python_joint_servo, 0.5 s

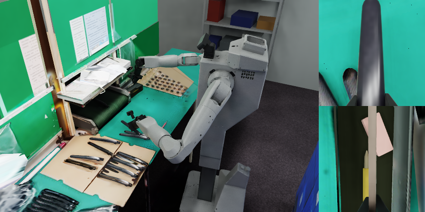R joints -57 -46 59 62 7 -26 66, 761 -382 103, 27 14 -95, 92 -33 21, 5. L joints 34 55 -60 -106 66 33 -15, 591 148 56, 60 -40 -69, -56 -83 -1, 23. Torso joints -170. Base. Camera -56 1630 1338, 23 -79 -56, -96 -28 0
right.servo_j([-0.998, -0.803, 1.023, 1.087, 0.115, -0.457, 1.145])
right.gripper.move(0.005)
left.servo_j([0.589, 0.954, -1.055, -1.856, 1.145, 0.581, -0.254])
left.gripper.move(0.023)
torso.move(-0.170)
base.move(0.000, 0.000, 0.000)

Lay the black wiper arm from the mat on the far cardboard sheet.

right.servo_j([-0.997, -0.803, 1.024, 1.088, 0.115, -0.457, 1.148])
right.gripper.move(0.000)
left.servo_j([0.607, 0.979, -1.019, -1.755, 1.177, 0.566, -0.218])
left.gripper.move(0.000)
base.move(0.000, 0.000, 0.001)
